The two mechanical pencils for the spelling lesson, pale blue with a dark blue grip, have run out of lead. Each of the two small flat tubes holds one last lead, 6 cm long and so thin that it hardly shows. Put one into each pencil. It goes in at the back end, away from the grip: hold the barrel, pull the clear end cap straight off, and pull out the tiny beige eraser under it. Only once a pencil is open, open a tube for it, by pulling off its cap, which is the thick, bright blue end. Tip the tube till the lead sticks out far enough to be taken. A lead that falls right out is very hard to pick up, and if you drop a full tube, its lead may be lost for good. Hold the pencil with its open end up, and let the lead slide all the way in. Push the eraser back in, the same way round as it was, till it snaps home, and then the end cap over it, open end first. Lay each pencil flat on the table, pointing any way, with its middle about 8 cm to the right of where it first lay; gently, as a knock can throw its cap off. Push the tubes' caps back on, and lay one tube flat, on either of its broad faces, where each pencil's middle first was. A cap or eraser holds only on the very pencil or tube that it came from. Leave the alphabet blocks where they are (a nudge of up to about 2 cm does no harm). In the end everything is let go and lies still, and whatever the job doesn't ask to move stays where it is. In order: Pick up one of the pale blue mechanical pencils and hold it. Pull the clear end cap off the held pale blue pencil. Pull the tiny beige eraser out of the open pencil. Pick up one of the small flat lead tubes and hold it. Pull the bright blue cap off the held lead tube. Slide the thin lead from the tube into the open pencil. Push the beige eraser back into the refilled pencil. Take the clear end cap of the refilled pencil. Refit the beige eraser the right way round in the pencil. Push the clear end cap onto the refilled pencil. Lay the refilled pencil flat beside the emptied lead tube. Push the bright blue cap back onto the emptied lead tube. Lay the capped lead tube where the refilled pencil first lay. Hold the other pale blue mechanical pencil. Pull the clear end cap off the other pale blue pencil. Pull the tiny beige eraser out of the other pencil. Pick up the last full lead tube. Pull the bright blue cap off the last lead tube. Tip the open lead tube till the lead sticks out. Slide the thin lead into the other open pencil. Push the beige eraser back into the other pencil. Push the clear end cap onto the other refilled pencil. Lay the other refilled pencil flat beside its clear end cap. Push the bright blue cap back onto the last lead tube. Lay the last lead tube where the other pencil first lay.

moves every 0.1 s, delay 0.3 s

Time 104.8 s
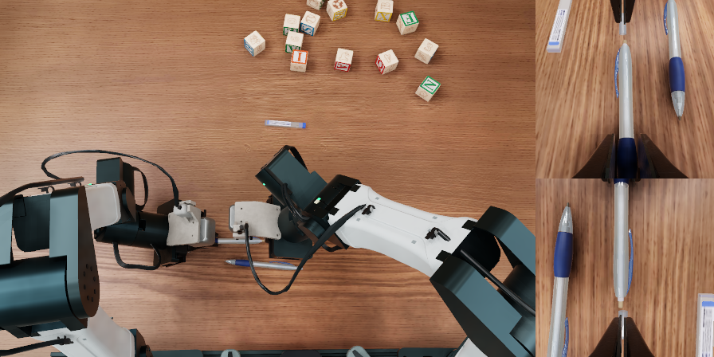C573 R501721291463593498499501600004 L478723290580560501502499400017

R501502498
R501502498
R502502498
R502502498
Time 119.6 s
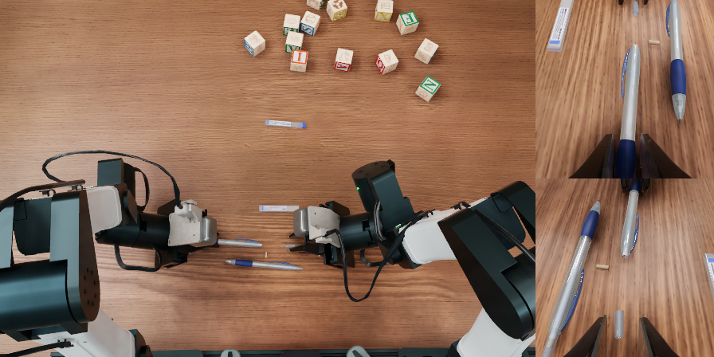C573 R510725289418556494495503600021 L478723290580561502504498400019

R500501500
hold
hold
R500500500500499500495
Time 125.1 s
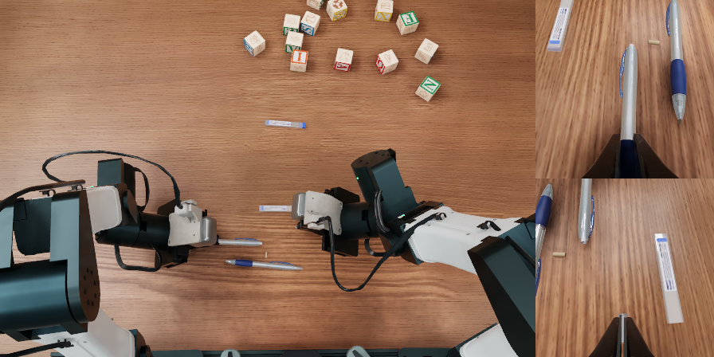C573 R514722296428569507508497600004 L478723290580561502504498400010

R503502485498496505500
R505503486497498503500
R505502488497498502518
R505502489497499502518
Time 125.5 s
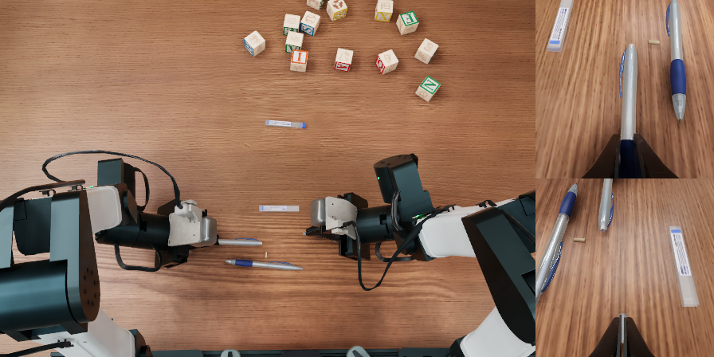C573 R517724293419558501501500600004 L478723290580561502504498400011

R505502489498499502509
R505502489497499502500
R504500493
R502497497499500501500
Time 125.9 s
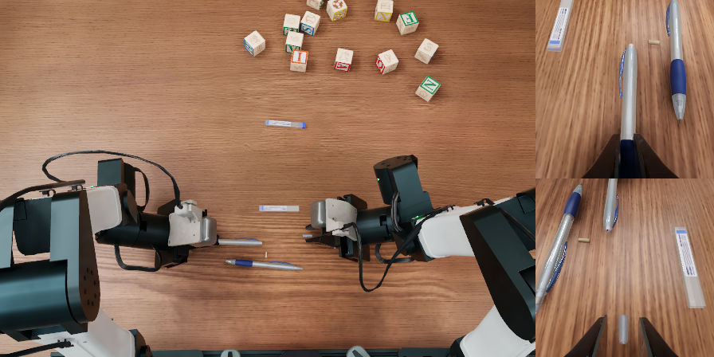C573 R517724293418557499500501600021 L478723290580561502504498400011

R500493499498507497500
R497488501498514495500
R493486503497527491500
R489489503494537487500
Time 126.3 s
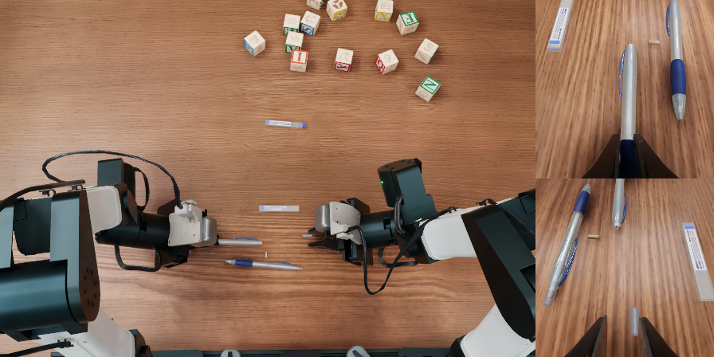C573 R518724291417556498500503600021 L478723290580561502504498400011

R491495501491544485500
R495497506491550484500
R498497510492552486500
R499496513494554488500
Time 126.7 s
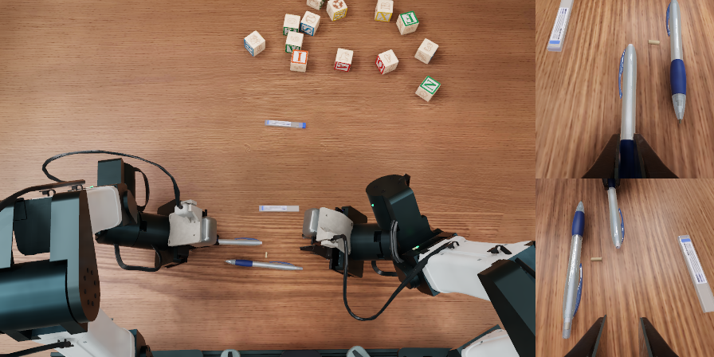C573 R514720288423563512517502598021 L478723290580561502504498400011

R494490519496554492500
R489484522498554496500
R488485521498553497500
R488487516497552498500
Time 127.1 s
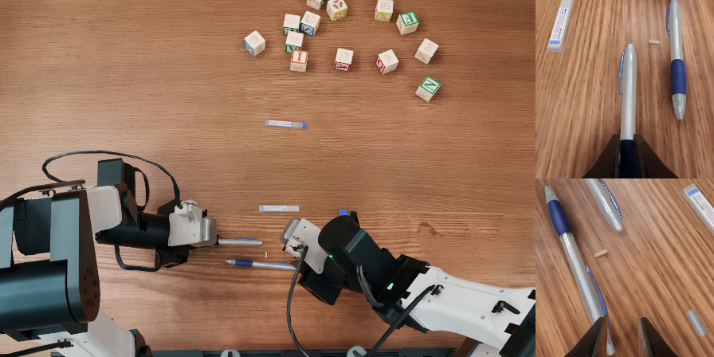C573 R513723282444579526549506587021 L478723290580561502504498400011

R485486514498551499500
R482485512499551501500
R478485511501549502496
R476486510501548503500
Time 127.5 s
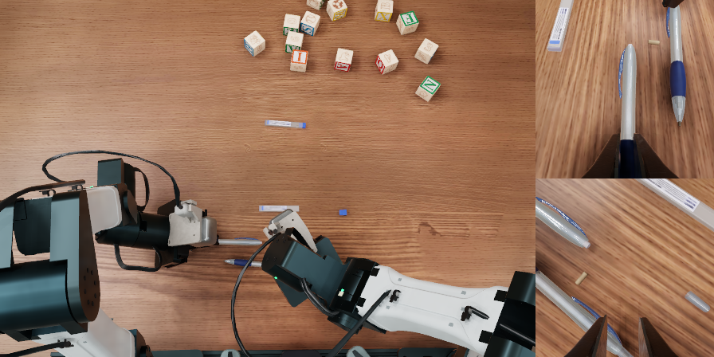C573 R510723283472588537582501557021 L478723290580561502504498400011

R476490511503539504500
R477495511505530506500
R484498509506519505500
R490500507506510504500
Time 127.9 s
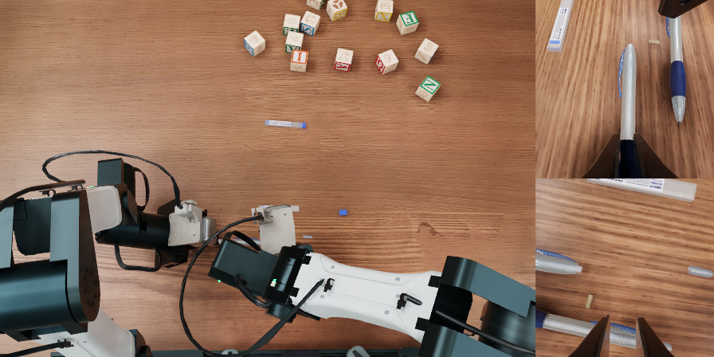C573 R506722282500593537599494516018 L478723290580561502504498400011

R493497506506505502500
R495494506506503501500
R495494506506502501500
R494493506506502501500
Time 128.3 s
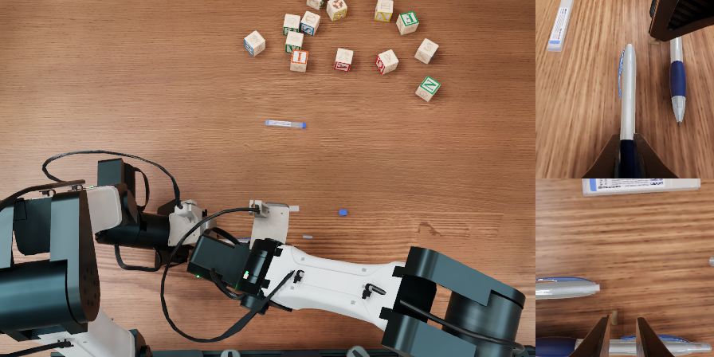C573 R502723283506593535600497492018 L478723290580561502504498400011

R495493506506502501500
R494493506506502501500
R495494505506501501500
R496495504504501500500
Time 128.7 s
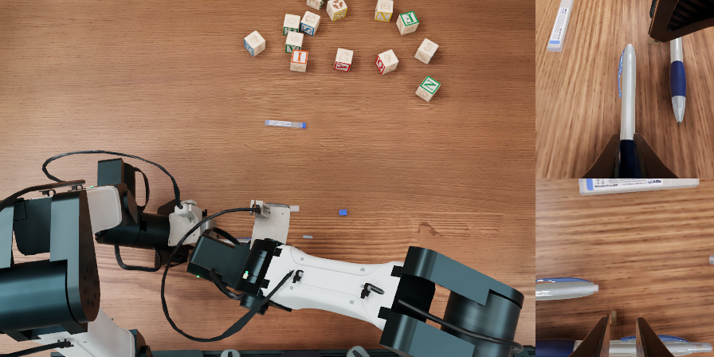C573 R502724283506593535600497491018 L478723290580561502504498400011

R498497503
R499498502
hold
hold
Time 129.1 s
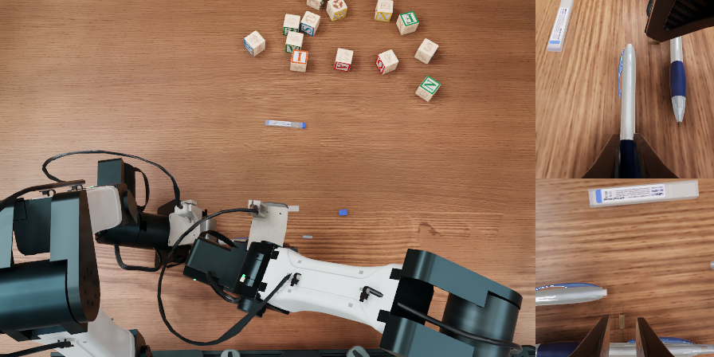C573 R500722285506592540599498490018 L478723290580561502504498400011

hold
R501503499500499500500
R500506498
R502509497
R504511497
R506510497
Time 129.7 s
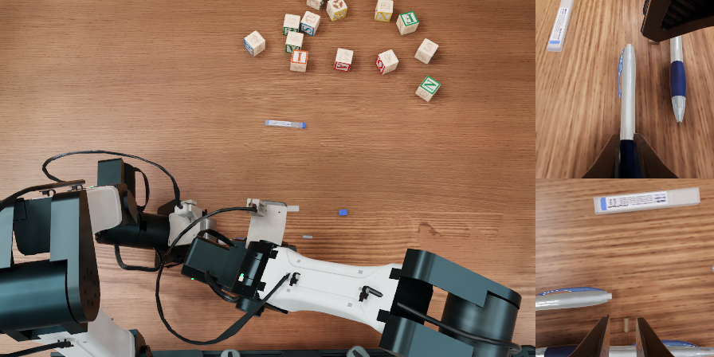C573 R500722285505591541599499490018 L478723290580561502504498400011

R508510497
R509510497
R509509497
R509508497
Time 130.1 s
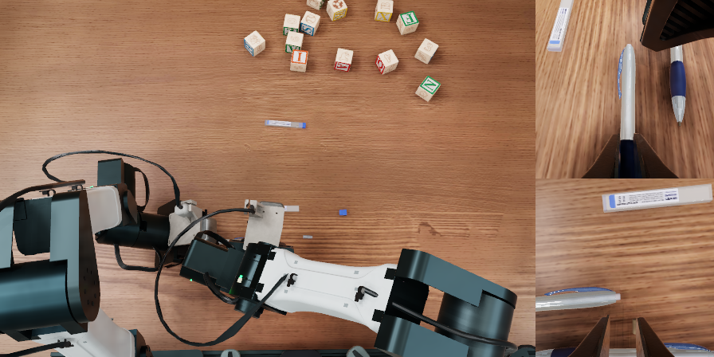C573 R498723285504591541599500490018 L478723290580561502504498400011

R508507497
R508507497
R506505497
R503503498
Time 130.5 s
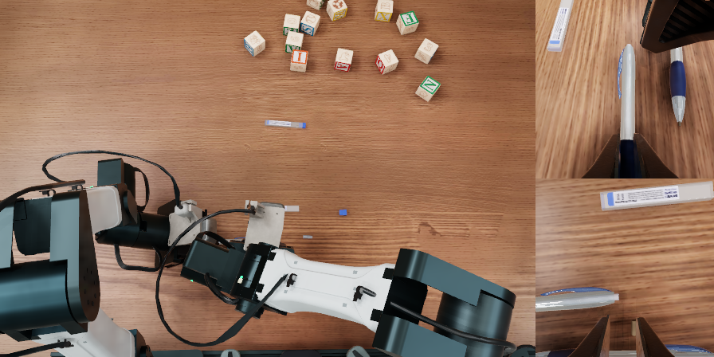C573 R499724285504591541599500490018 L478723290580561502504498400011

R501502499
hold
hold
hold
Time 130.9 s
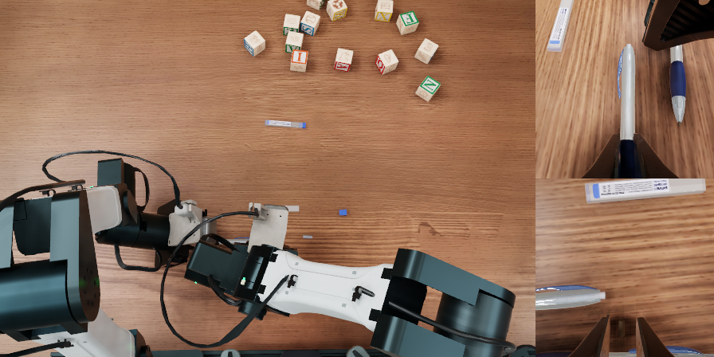C573 R501725284506591541599498490018 L478723290580561502504498400011

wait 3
R500500500499499500495
R500500500499499500495
R500500500499499500494
R500500500500499500495
R500500500500499500495
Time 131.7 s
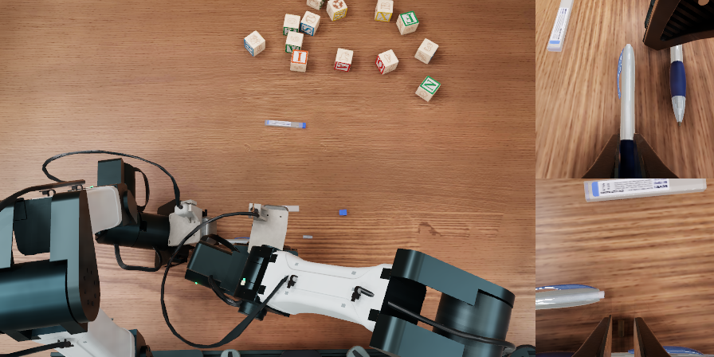C573 R501725284506591541599498490014 L478723290580561502504498400011

R500500500499500500495
R500500500500500500495
hold
hold
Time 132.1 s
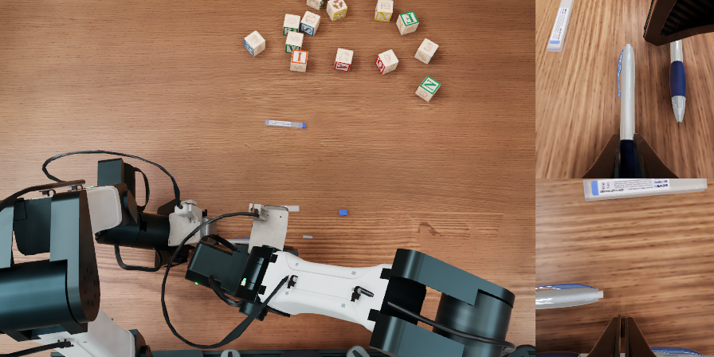C573 R501726284506591541600498491003 L478723290580561502504498400011

hold
R500500500500500500507
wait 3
R499496500
R499493500499498500500
R498489502500490500500
R496485503500482501500
R499485504500470501500
R499485506500462502500
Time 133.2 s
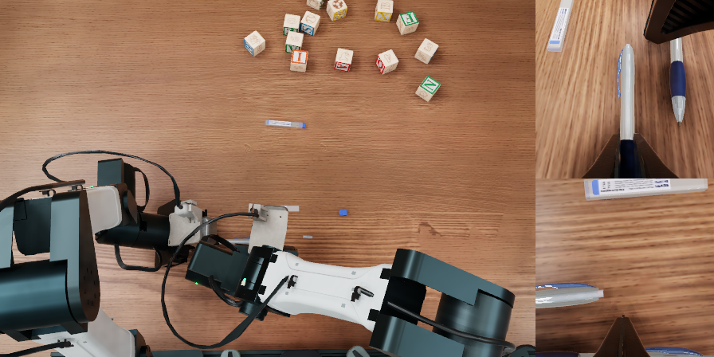C573 R501726284506591541600497492001 L478723290580561502504498400011

R504488506500457500500
R505491503500454498500
R504493501500453497500
R502494501500452498500
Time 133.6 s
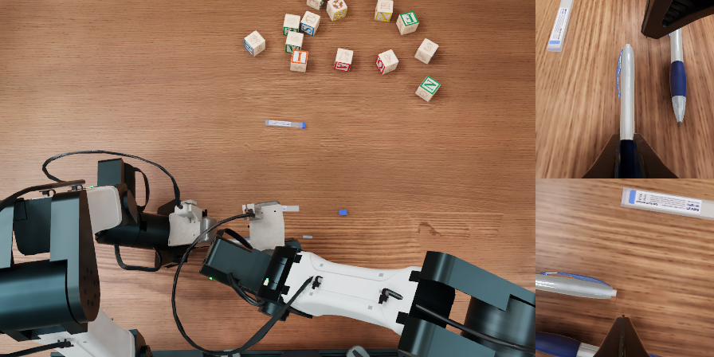C573 R500724286492591540598500520001 L478723290580561502504498400011

R501494500500451499500
R501494499500451500500
R500494498500450502500
R498493498500450503500
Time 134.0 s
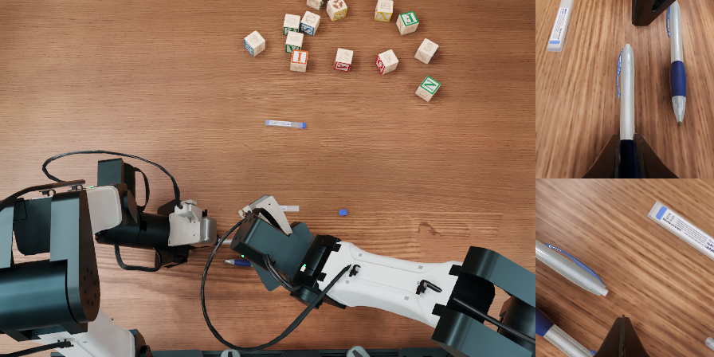C573 R503724287479592534584499554001 L478723290580561502504498400011

R497492498500450504500
R497492498500451504500
R494493500500456505500
R490493505501461507500
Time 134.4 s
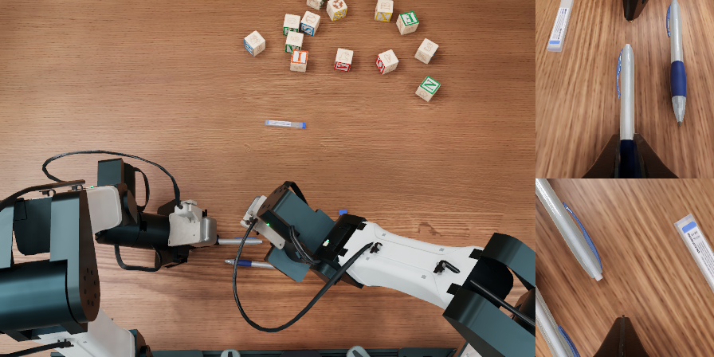C573 R506725289469593518547499588001 L478723290580561502504498400011

R489496505501473507500
R489498504501484506500
R490499503500491505500
R491500502500495504500
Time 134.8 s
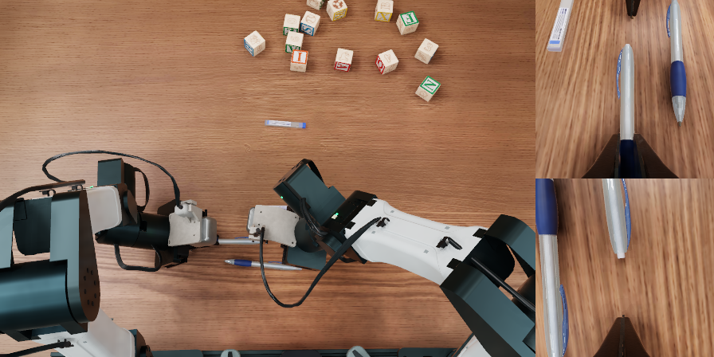C573 R508726289464593502510502600001 L478723290580561502504498400011

R491499502499497503500
R492499503499498503500
R492499503499499503500
R492499503499499503500
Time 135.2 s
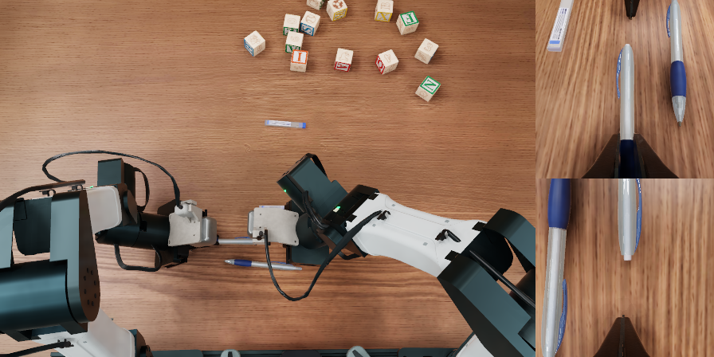C573 R508726290462593499501501600001 L478723290580561502504498400011

R492499503499499503500
R492499503499499503500
R492499503499499503500
R492499503499499503500
R493499503499499503515
R495499502499499503515
R496499501499499503515
R499499498498499502507
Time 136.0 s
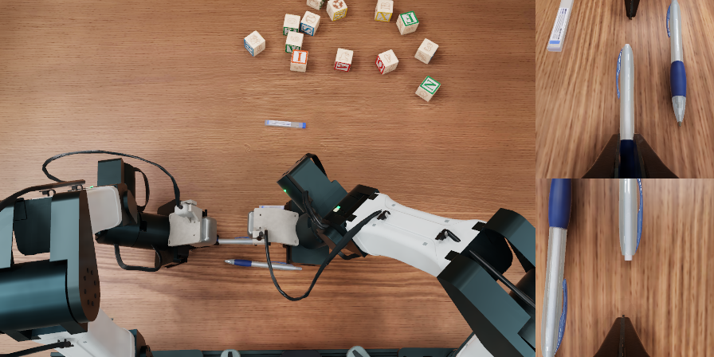C573 R508726290462593499500501600004 L478723290580561502504498400011

R499498498
R499497498
R498492499499499505500
R496487499499499508500
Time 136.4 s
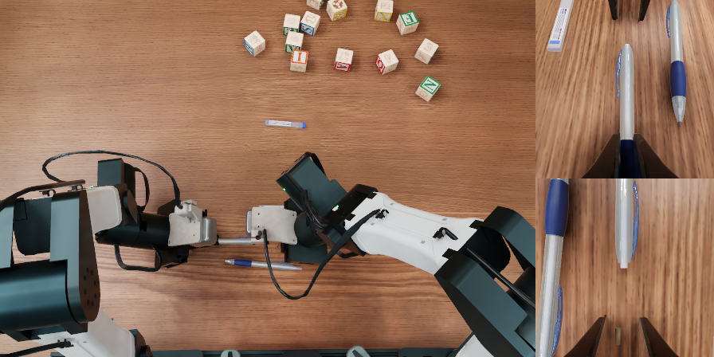C573 R507726290461592499499500600021 L478723290580561502504498400011

R497485500500499520500
R499482500500499531500
R505483495498498536500
R507486489496496537500
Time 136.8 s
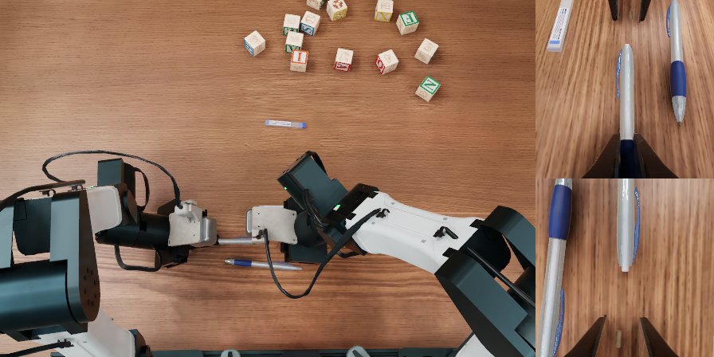C573 R506725291456590499498500600021 L478723290580561502504498400011

R508491484493496530500
R509498480490496522500
R506501481490496513500
R503498485492497508500
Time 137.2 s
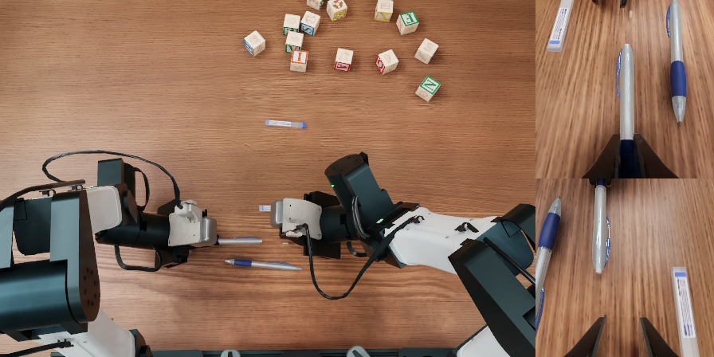C573 R507722294427568506502494600021 L478723290580561502504498400011

R500495491495498505500
R500495494496499503500
R501497496496500502500
R501497497497501502500
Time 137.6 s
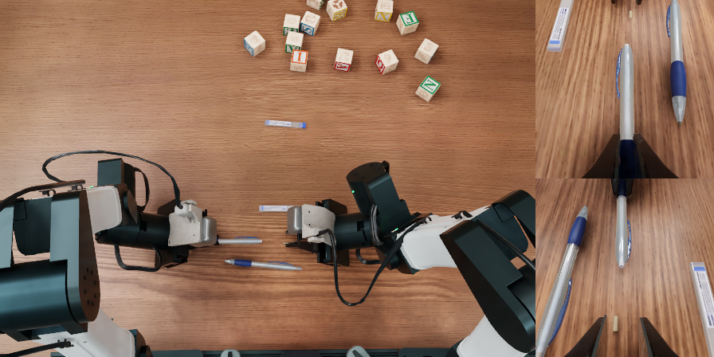C573 R509723291419559500499499600021 L478723290580561502504498400011

R501498497497501502500
R501498498
R500497500
R500498501
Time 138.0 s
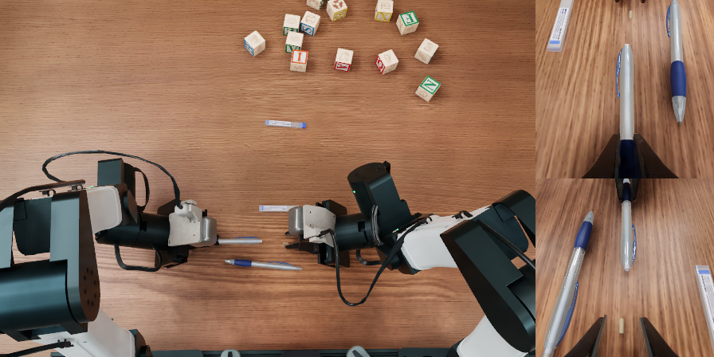C573 R508723290418557498499501600021 L478723290580561502504498400011

hold
hold
hold
hold
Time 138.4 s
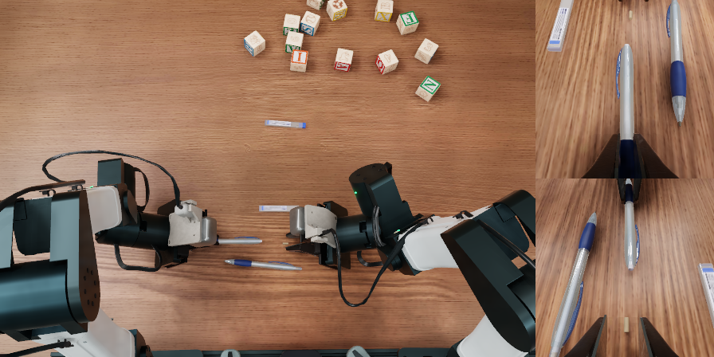C573 R509723289417556497499503600021 L478723290580561502504498400011

hold
L501496500500499499500
L502492501500499498500
L504486503502496492500
L505480506504493487500
L508478507504489480500
L508479509505486475500
L508479507502485472500
L509480502499486470500
L508484498494488474500
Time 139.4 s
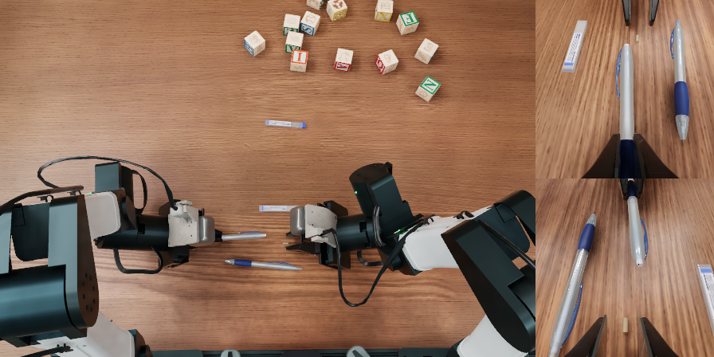C573 R509722289417556498499503600021 L480720291586551510509504400011

L506487492489491477500
L504492490485494483500
L502497489485497489500
L499500491488500496500
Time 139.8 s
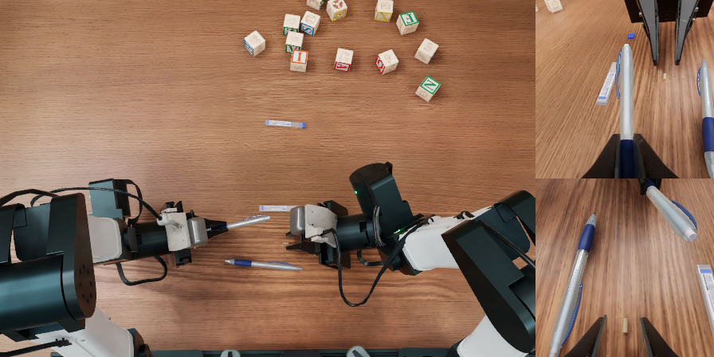C573 R509722289417556498499503600021 L483717294592530525521513403011

L497502493492502501500
L492502501500507509500
L488504507506511516500
L484509510512516523500
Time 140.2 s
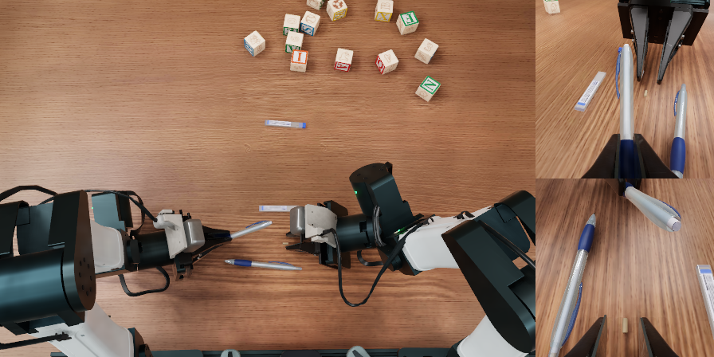C573 R509722289417556498499503600021 L485716289595523523525492404011

L481514510513518527500
L482516508512517528500
L484516506509514528500
L488514503507509522500
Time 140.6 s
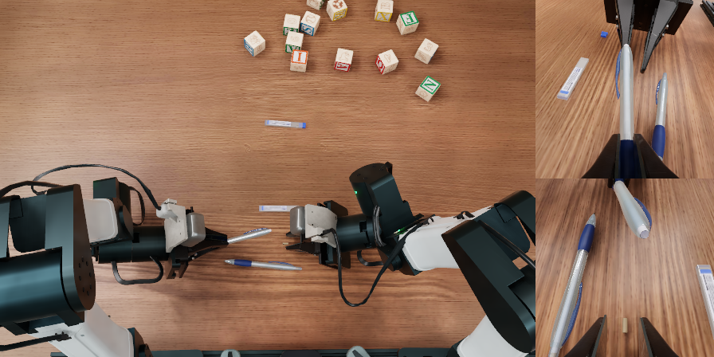C573 R509722289417556498499503600021 L483715288593535510515487402011

L491513503505505517500
L494512503503502510500
L496510502501501506500
L498507499499500503514
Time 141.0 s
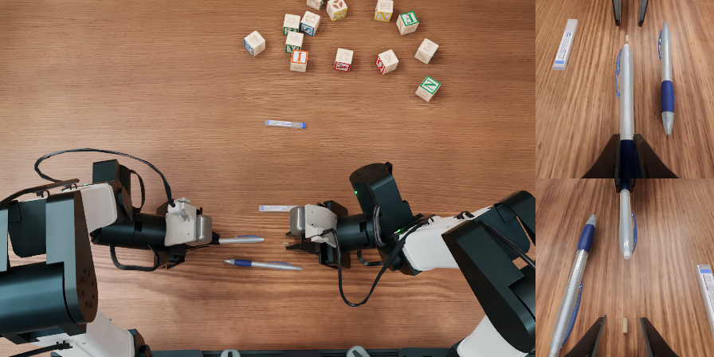C573 R509722289417556498499503600021 L479720289583556501504497400011

L499506498498500502507
L500506497
L500505497
L500504497
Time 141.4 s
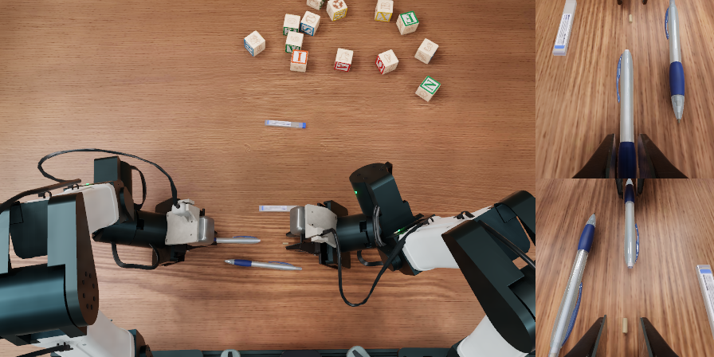C573 R509722289417556498499503600021 L478722290580560502502500400016

L500504497
L500504497498500500500
L500504498
L500503498
hold
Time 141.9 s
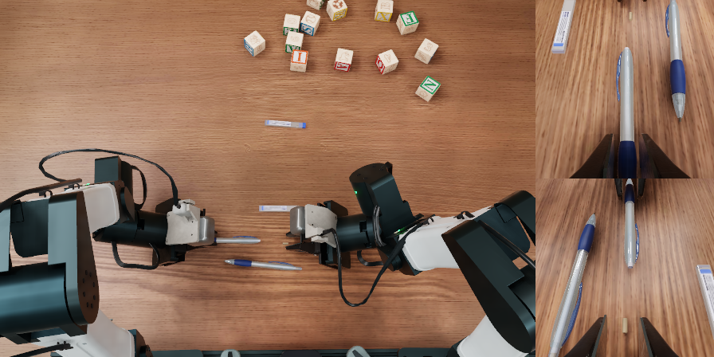C573 R509722289417556498499503600021 L478722290579561502502500400018

hold
hold
hold
R499502501500501500500
